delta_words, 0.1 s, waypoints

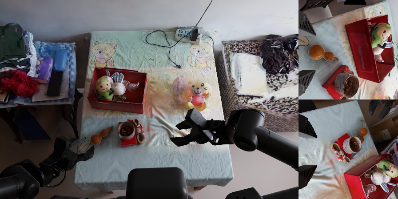R 121 1073 351, -59 79 19, 43 10 90, 58. L -281 1154 326, 32 72 61, 88 0 -47, 73. Camera 1280, 1 90 43, 100 -1 0

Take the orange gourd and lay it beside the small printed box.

done
